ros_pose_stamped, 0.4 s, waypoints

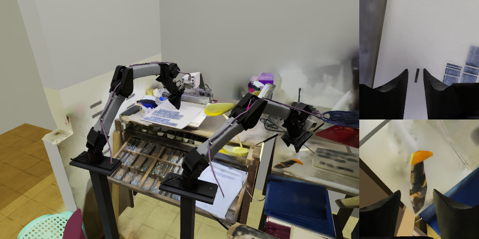R 431 -646 14, 43 -40 -81, -70 -71 -2, 52. L 445 -18 140, 12 -60 -79, -98 -19 0, 24. Camera -669 -429 683, 83 30 -47, 34 -94 0
right_pose: {position: {x: 0.4308, y: -0.6461, z: 0.0145}, orientation: {x: 0.879, y: -0.364, z: 0.290, w: 0.107}}
right_gripper: {position: 0.0518}
left_pose: {position: {x: 0.4452, y: -0.0177, z: 0.1401}, orientation: {x: 0.728, y: -0.604, z: 0.251, w: 0.205}}
left_gripper: {position: 0.0240}

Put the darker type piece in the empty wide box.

right_pose: {position: {x: 0.4309, y: -0.6461, z: 0.0147}, orientation: {x: 0.879, y: -0.364, z: 0.290, w: 0.107}}
right_gripper: {position: 0.0517}
left_pose: {position: {x: 0.4389, y: -0.0133, z: 0.1421}, orientation: {x: 0.730, y: -0.602, z: 0.249, w: 0.207}}
left_gripper: {position: 0.0249}
